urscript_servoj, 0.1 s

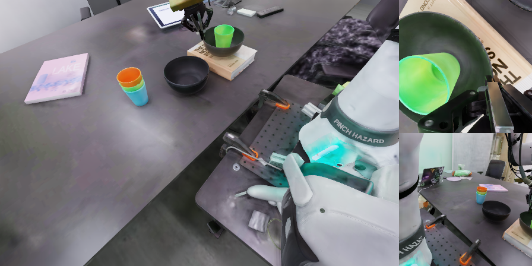R joints -5 31 -9 -108 -8 129 44, 559 -172 107, -21 -15 -97, 75 61 -26, 4. Camera 107 370 472, 38 -39 -84, -77 -63 -5
servoj([-0.0817, 0.5476, -0.1642, -1.8906, -0.1448, 2.2570, 0.7601])
rq_move(244)

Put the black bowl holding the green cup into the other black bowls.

servoj([-0.0759, 0.5365, -0.1654, -1.8860, -0.1600, 2.2316, 0.7736])
rq_move(254)
